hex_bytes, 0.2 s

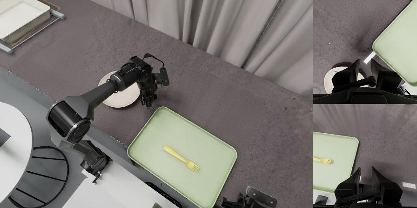R 285 711 25, 26 77 58, 91 0 -41, 29. L -26 726 411, 14 98 11, 13 10 -99, 30. Camera 802, 0 89 46, 100 0 0

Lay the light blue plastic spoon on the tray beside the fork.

800800800800800800B2A70B7117F88337DC702AFB
